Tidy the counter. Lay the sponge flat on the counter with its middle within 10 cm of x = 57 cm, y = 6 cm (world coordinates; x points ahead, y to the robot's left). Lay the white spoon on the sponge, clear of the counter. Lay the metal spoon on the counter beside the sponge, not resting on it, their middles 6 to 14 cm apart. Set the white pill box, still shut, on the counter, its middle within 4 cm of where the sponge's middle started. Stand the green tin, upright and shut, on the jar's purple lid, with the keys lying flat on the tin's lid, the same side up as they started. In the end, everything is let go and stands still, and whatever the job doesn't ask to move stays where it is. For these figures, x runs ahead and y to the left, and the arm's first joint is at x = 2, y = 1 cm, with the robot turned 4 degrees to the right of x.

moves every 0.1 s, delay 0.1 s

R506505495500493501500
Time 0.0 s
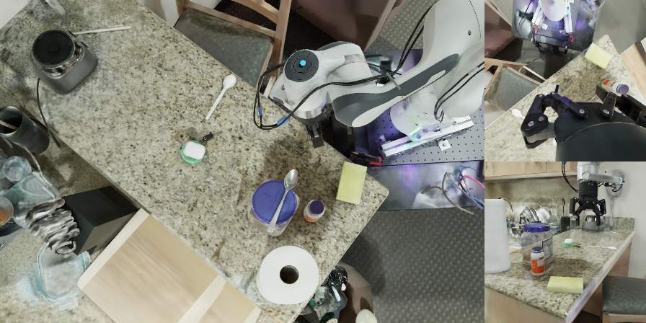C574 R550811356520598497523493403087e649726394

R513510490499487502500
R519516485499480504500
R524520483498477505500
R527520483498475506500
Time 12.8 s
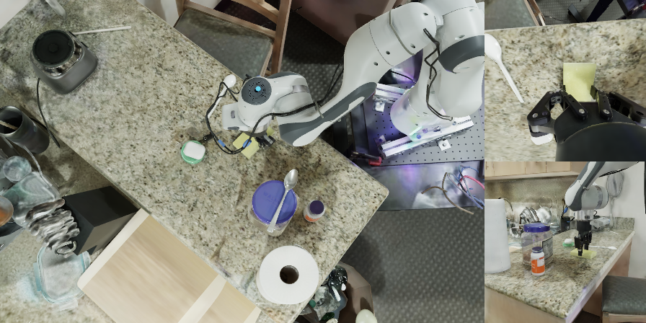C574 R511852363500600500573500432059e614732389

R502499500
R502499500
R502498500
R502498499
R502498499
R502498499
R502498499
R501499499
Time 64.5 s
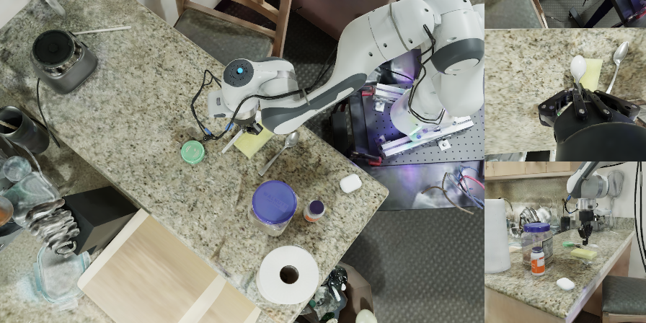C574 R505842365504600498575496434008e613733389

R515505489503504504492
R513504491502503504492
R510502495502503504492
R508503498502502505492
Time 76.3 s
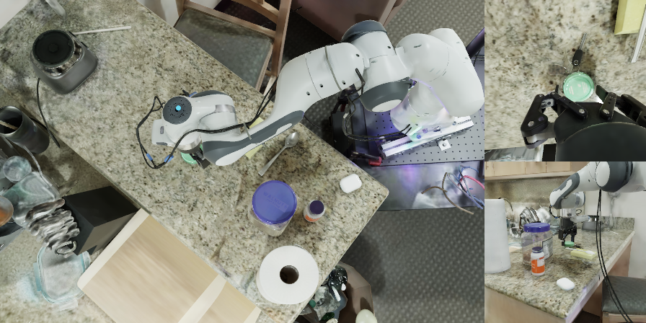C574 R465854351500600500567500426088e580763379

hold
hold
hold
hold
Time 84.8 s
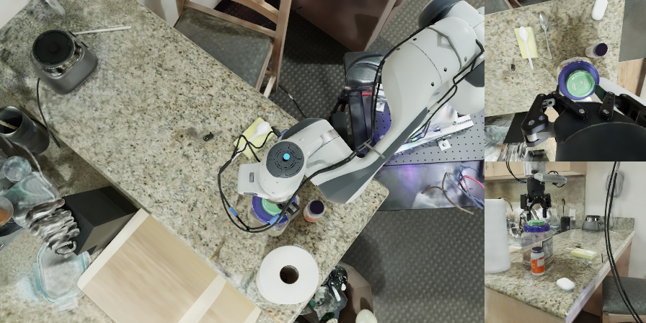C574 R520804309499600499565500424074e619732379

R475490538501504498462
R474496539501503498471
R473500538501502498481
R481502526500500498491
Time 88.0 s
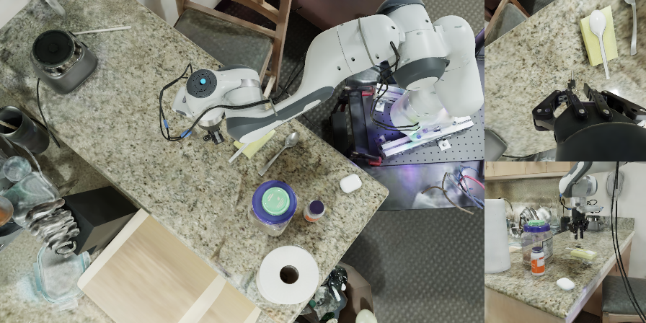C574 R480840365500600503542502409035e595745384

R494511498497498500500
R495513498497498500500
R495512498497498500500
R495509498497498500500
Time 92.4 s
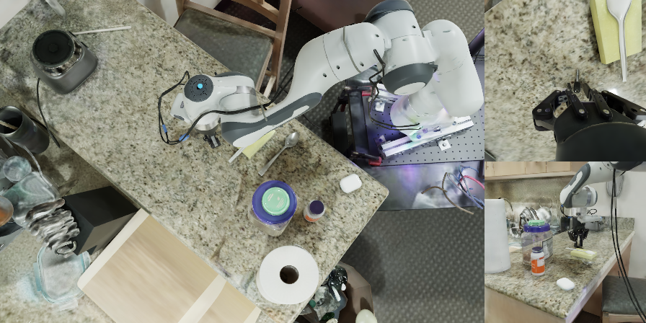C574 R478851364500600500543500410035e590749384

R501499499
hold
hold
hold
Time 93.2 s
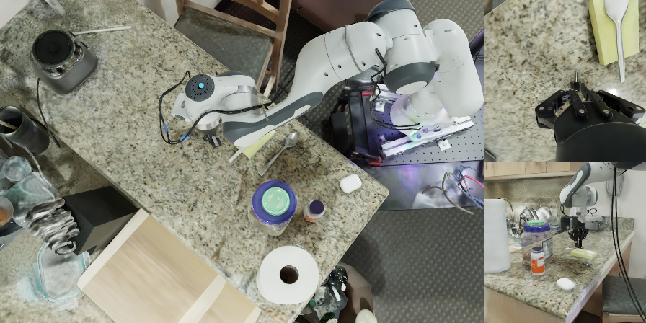C574 R478851364500600500543500410015e591748384

R499500500500501500485
R499500500500501500486
R499500500500501500486
hold
hold
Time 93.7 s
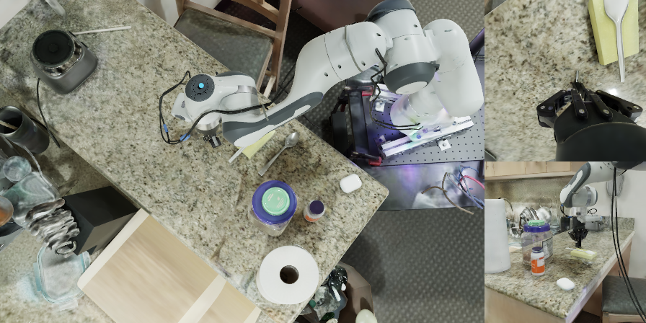C574 R478851364500600500543500410015e591748384

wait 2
R501489499
R502478497
R510461488
R519447479
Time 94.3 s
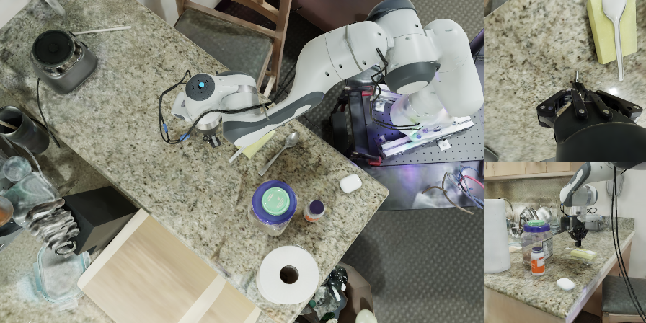C574 R478848363499600499542500409015e593747384

R531440470
R538439464
R544443463502499498490
R547448464503499498490
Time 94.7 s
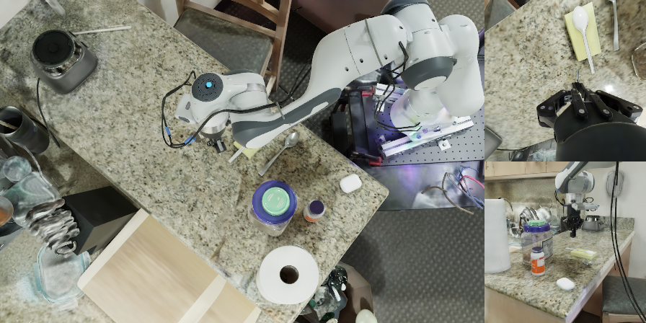C574 R486828349499600497542497409015e601740383

R548452467504500498490
R547453469504500498490
R546453470505500499490
R545453471505500499490
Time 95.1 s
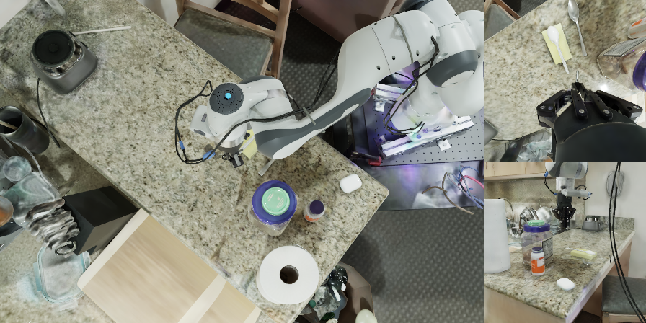C574 R499814335499600496542497409015e610735382

R545455470505500499490
R545457469505500499490
R541465471505500499490
R536471474505500499490
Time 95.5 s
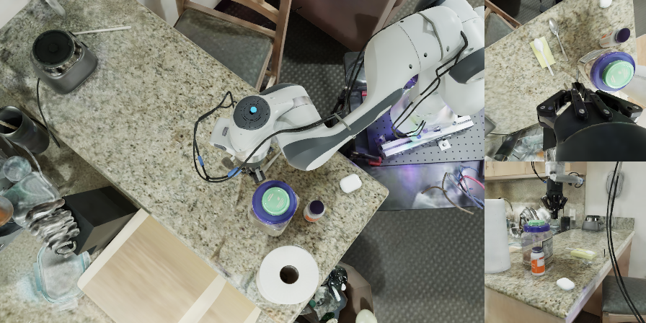C574 R510802324500600496542497410015e617732382

R532477476505500499490
R520485488505500500490
R519491487504500500490
R520495485504500500490
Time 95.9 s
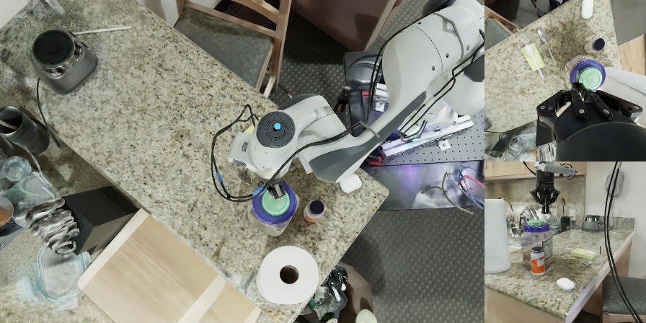C574 R519797314500600496543497410015e621731381

R524497483505500499490
R521498487505500499490
R518503492505500500490
R514506496504500500490
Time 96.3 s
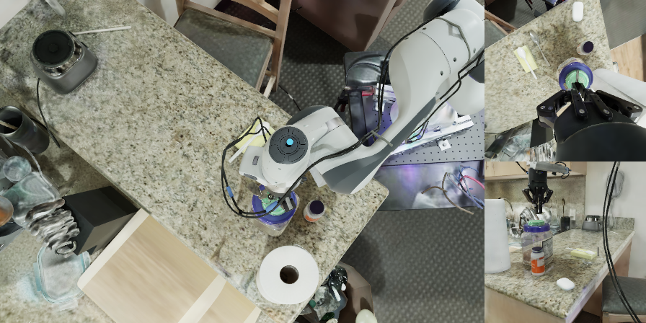C574 R525797307501600496543496410015e622731380

R512509499504501500490
R510509500504501501490
R508508500504500502490
R505505502503500502490
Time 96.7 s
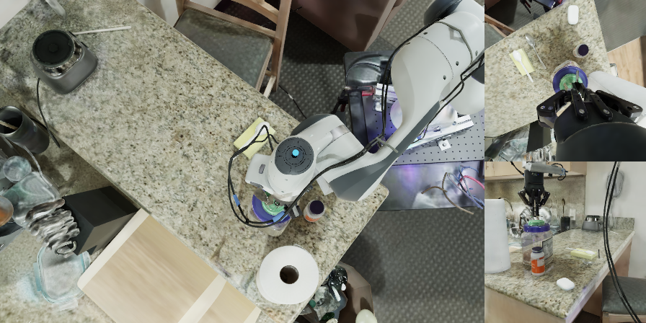C574 R529800305502600497542497409015e622731380

R502505504503500502490
R500506506503500503490
R499508506503500503490
R499509506503500503490
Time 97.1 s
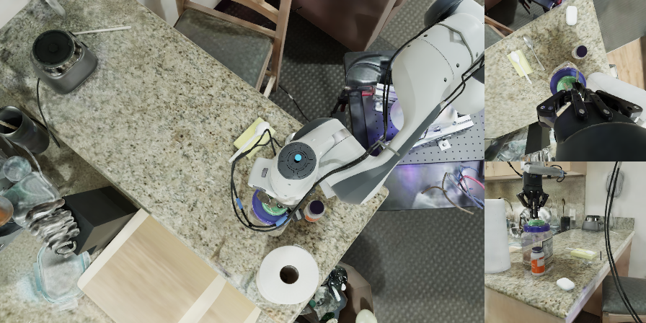C574 R530802304502600498542497409015e623731380

R499508506503500503490
R499504506503500503490
R499502506503500503490
R498500506502500503490
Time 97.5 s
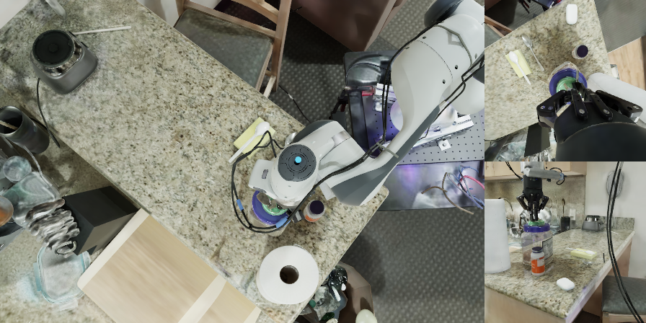C574 R530804304502600498542497409015e623731380

R498499506502500502490
R498499506503500502490
R498499507503500502490
R499499506502500502490
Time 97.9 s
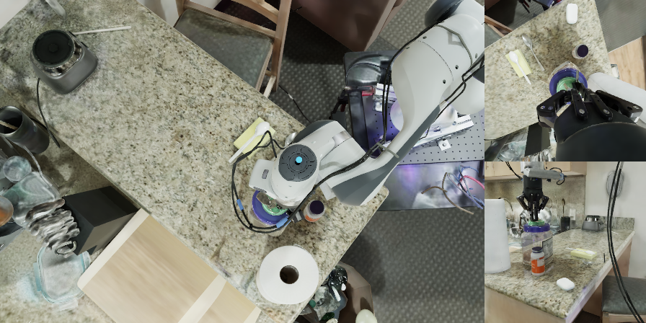C574 R529804305501600499542498409015e623731380

R500500504
R500500503
hold
hold
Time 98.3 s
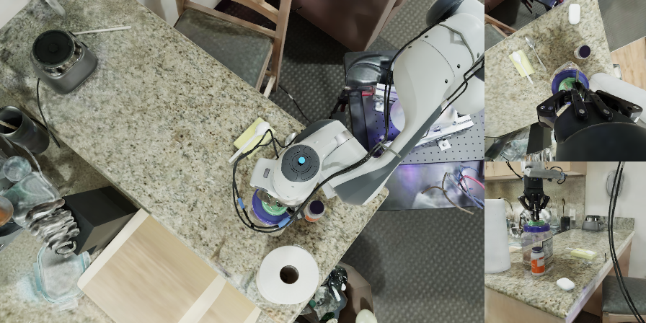C574 R530803306500600500542500409015e624730380

hold
hold
hold
hold
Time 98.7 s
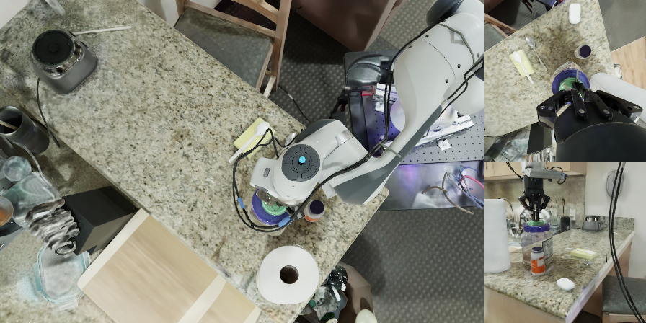C574 R529803306500600500542500409015e624730380

hold
R500500499500499500517
R500500499500499500517
R500500499500499500516
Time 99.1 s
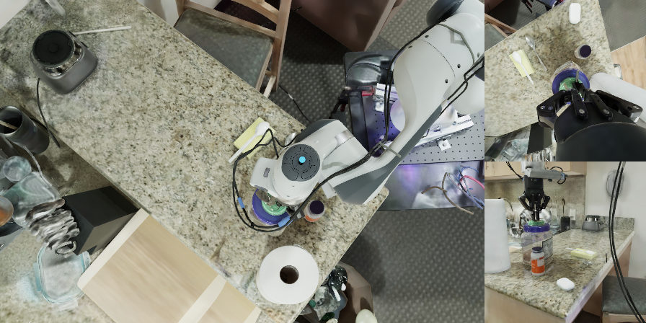C574 R529803306500600500542500409028e624730380

R500500500500500500507
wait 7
R500488500
R500475500
R507457509
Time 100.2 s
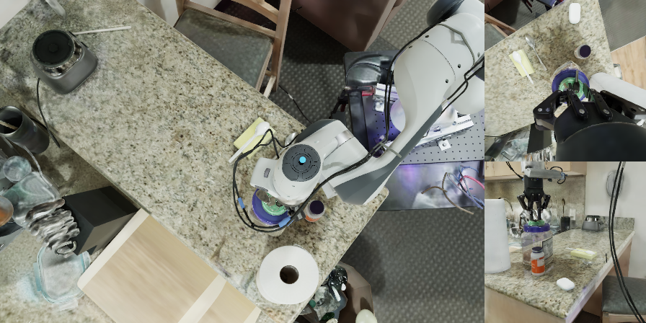C574 R529802305499600499542500409031e625730381

R514443518
R522444527
R526450531
R524464528501499497540
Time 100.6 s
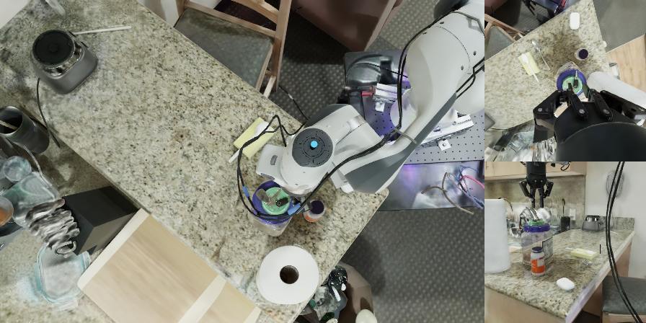C574 R533787311497600499541500409031e629728384

R521476524501498497540
R514490516501498497540
R510499509501498496540
R507503506501498496535
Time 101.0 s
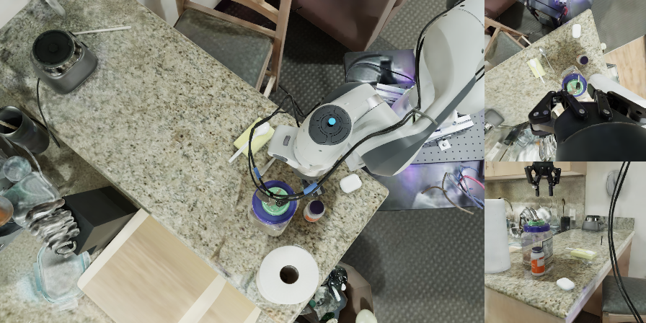C574 R537780316497600500541501409067e634727387

R506504504500498496525
R505502503500498497516
R505501503500498497507
R505500502500498497500
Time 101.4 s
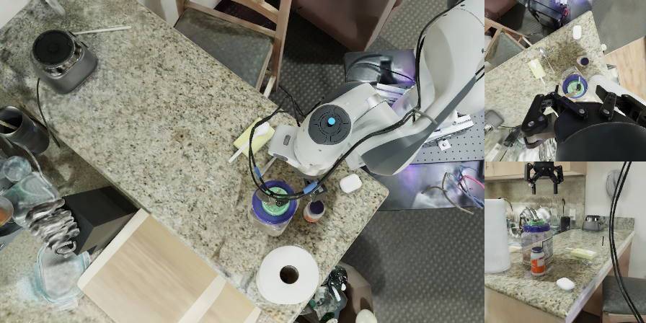C574 R537781317498600500541501409087e634727387

R504500500
R503499498
R502498497
R501498497
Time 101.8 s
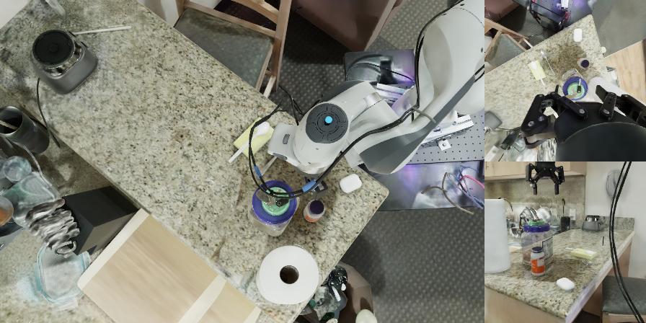C574 R538781317500600500542500409087e634727387

R500498498
R499498499
R499498499
hold
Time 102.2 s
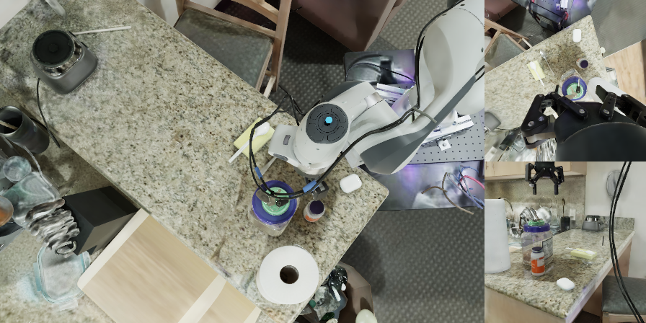C574 R538781317500600500543500409087e634727387

hold
hold
hold
hold
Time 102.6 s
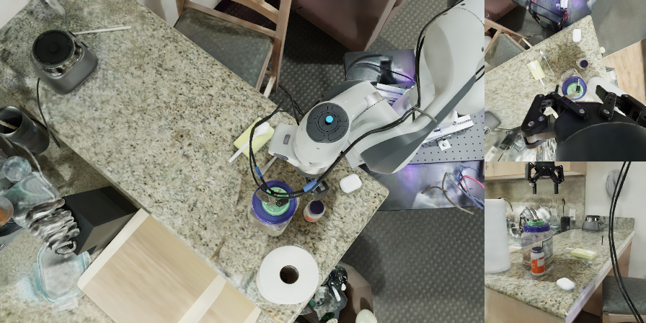C574 R538781317500600500543500409087e634727387

hold
hold
hold
hold
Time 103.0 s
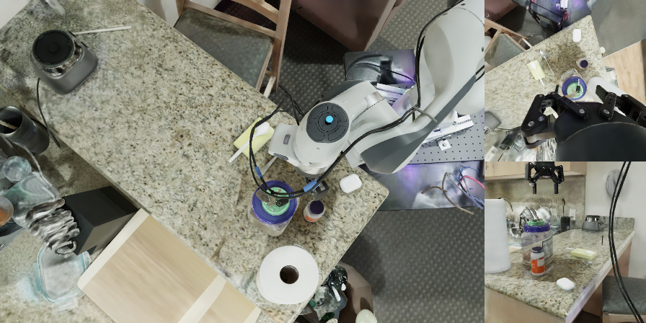C574 R538781317500600500543500409087e634727387

hold
hold
hold
hold
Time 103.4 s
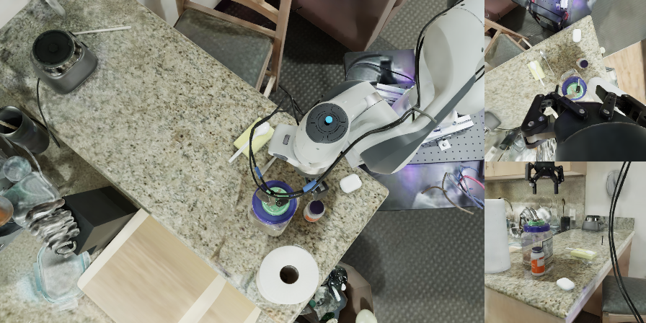C574 R538781317500600500543500409087e634727387

hold
hold
hold
hold
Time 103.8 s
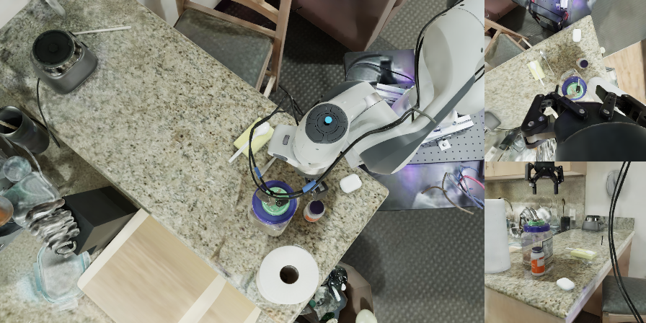C574 R538781317500600500543500409087e634727387

done
